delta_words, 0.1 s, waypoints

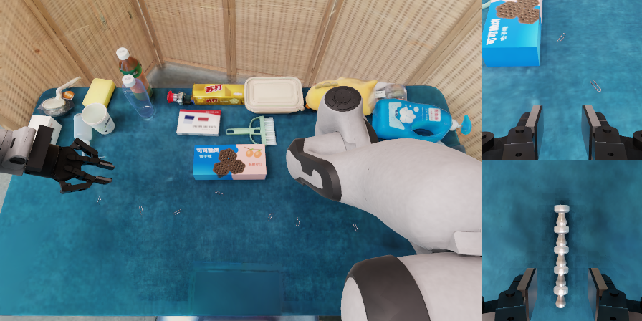R 258 797 336, 18 98 2, 20 -1 -98, 36. L -337 665 241, 77 64 -1, -1 0 -100, 28. Camera 834, 0 92 38, 100 0 0

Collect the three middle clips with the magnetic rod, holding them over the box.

R left 2 down 14 tipaway 1 tipleft 1 close 6 L down 1 tipaway 0
